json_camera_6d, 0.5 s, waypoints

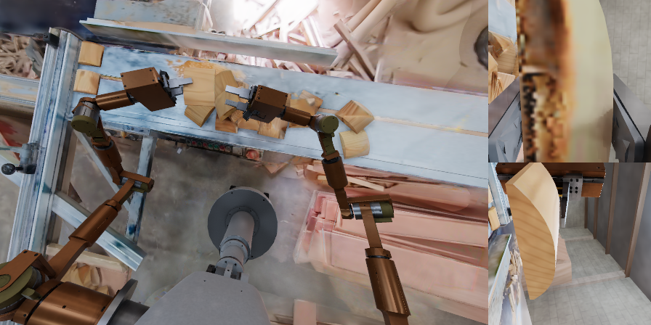R -43 -197 498, -96 -24 -12, 13 -1 -99, 84. L -169 -238 509, 95 -27 13, 12 -5 -99, 28. Base. Head 12 46. Camera 762, -8 -2 -100
{"right": {"position": [-0.043, -0.197, 0.498], "rotation": [-0.241, 0.970, -0.043, 0.125, -0.013, -0.992], "gripper": 0.084}, "left": {"position": [-0.169, -0.238, 0.509], "rotation": [-0.278, -0.961, 0.014, 0.122, -0.050, -0.991], "gripper": 0.028}, "base": [0.000, 0.000, 0.000], "head": [0.211, 0.804]}

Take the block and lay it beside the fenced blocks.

{"right": {"position": [-0.044, -0.196, 0.498], "rotation": [-0.239, 0.970, -0.042, 0.125, -0.012, -0.992], "gripper": 0.083}, "left": {"position": [-0.407, -0.324, 0.648], "rotation": [-0.750, -0.635, 0.185, 0.066, -0.350, -0.935], "gripper": 0.016}, "base": [0.000, 0.000, -0.001], "head": [0.209, 0.803]}
